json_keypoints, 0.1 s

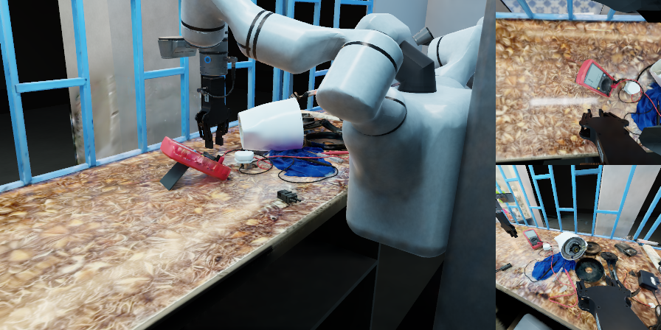R 237 -424 143, 75 29 -59, 37 -93 1, 62. L 373 115 119, 3 -1 -100, 0 -100 1, 27. Camera -244 780 372, 59 -74 -32, -78 -62 0
{"right": {"points": [147.1, -458.3, 214.0, 222.1, -385.4, 142.2, 252.1, -461.7, 143.0]}, "left": {"points": [369.7, 116.1, 239.1, 372.9, 91.7, 119.3, 372.9, 138.4, 118.9]}}

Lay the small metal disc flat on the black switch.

{"left": {"points": [371.0, 109.9, 235.0, 370.5, 86.6, 115.0, 370.5, 132.4, 114.9]}}
